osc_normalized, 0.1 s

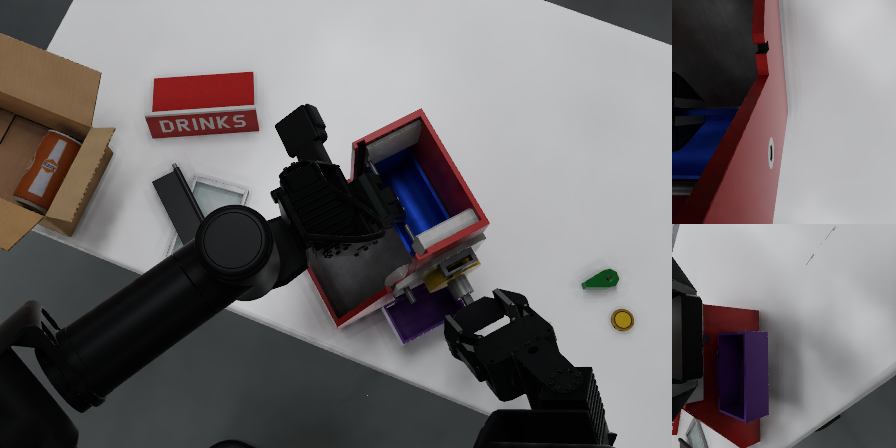R 410 -26 137, 40 51 -76, -80 61 -1, 60. L 483 117 117, 39 -31 -87, 69 -53 50, 6. Camera 217 66 1075, 23 11 -97, 42 -91 0

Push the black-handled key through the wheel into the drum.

[0.001, 0.008, 0.002, 0.000, 0.000, 0.000, 0.08, 0.000, 0.000, 0.000, 0.000, 0.000, 0.000, 1.00]
